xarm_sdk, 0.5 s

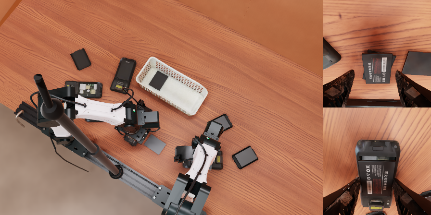R 193 -227 35, -1 -1 -100, 86 51 -1, 51. L 150 41 35, 0 0 -100, 1 -100 0, 73. Camera -54 -205 1394, 24 15 -96, 52 -85 0
right.set_servo_cartesian([193.3, -227.0, 35.0, -179.3, 0.3, 120.7])
right.set_gripper_position(455)
left.set_servo_cartesian([150.1, 40.7, 34.7, -179.9, -0.3, 0.3])
left.set_gripper_position(642)

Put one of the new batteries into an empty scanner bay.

right.set_servo_cartesian([192.3, -225.2, 33.0, -178.8, 0.3, 119.7])
right.set_gripper_position(394)
left.set_servo_cartesian([143.9, 37.2, 29.0, -180.3, -0.5, 2.8])
left.set_gripper_position(637)
